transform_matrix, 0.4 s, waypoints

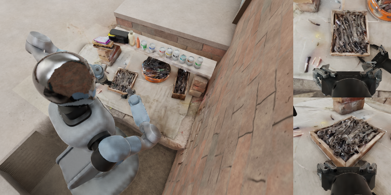R 387 333 6, 16 73 -67, 98 -17 5, 89. L 268 380 151, 23 15 -96, 56 -83 0, 104. Camera 36 -417 1273, 31 41 -86, 79 -61 0
right matrix: 0.074 0.984 0.162 0.387 0.666 -0.169 0.726 0.333 0.742 0.054 -0.668 0.006; gripper: 0.089
left matrix: 0.795 0.562 0.228 0.268 0.541 -0.827 0.153 0.380 0.274 0.002 -0.962 0.151; gripper: 0.104

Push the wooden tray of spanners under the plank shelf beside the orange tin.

right matrix: 0.072 0.985 0.158 0.388 0.666 -0.165 0.727 0.311 0.742 0.053 -0.668 0.025; gripper: 0.086
left matrix: 0.797 0.559 0.229 0.268 0.538 -0.829 0.152 0.380 0.274 0.002 -0.962 0.151
